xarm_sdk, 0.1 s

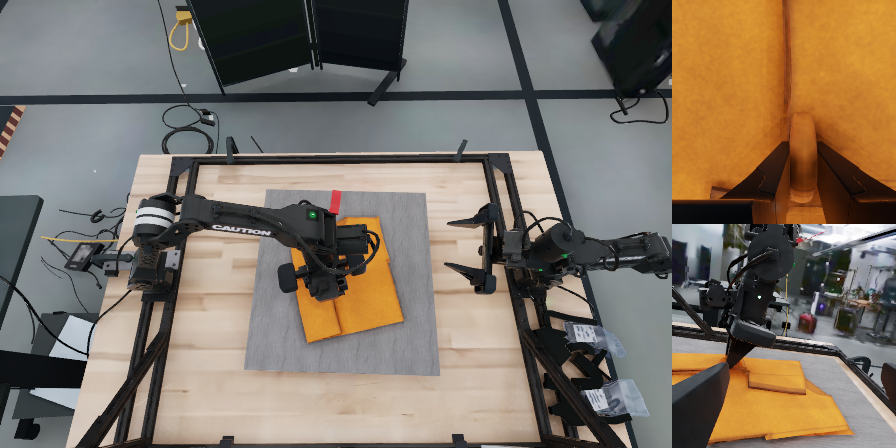R 18 -220 218, 13 99 6, 97 -14 19, 80. L -34 40 108, -22 -11 -97, -23 97 -6, 12. Camera -258 13 926, 42 0 -91, -1 -100 -1
right.set_servo_cartesian([18.3, -220.4, 218.3, 70.9, -78.6, -169.0])
right.set_gripper_position(850)
left.set_servo_cartesian([-34.4, 39.7, 108.2, -176.7, -13.9, -167.5])
left.set_gripper_position(129)

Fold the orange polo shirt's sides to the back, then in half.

right.set_servo_cartesian([18.3, -220.4, 218.3, 71.2, -78.6, -169.3])
left.set_servo_cartesian([-35.0, 42.7, 120.0, -166.1, -14.0, -170.1])
left.set_gripper_position(0)
